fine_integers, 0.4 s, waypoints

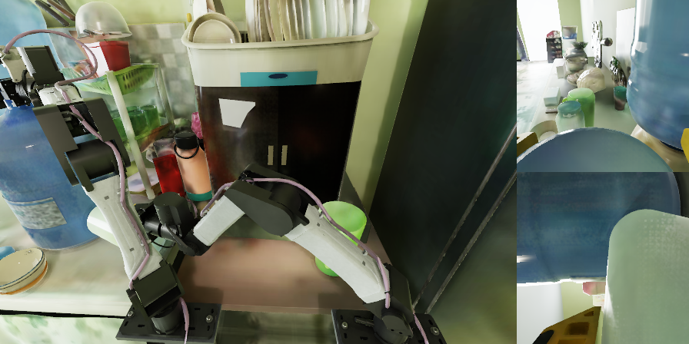R 213 405 129, 35 94 -3, -2 -3 -100, 9. L 329 701 451, 21 98 2, 98 -21 2, 94. Camera -259 1 559, 85 8 -52, 7 -100 -3
21283,40543,12949,-15816,2973,-2672,860,32855,70064,45076,-13400,-11022,-13835,9440

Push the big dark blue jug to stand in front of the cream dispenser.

21419,40436,14077,-15650,2966,-2704,0,32469,69840,44866,-13449,-11033,-13786,9438
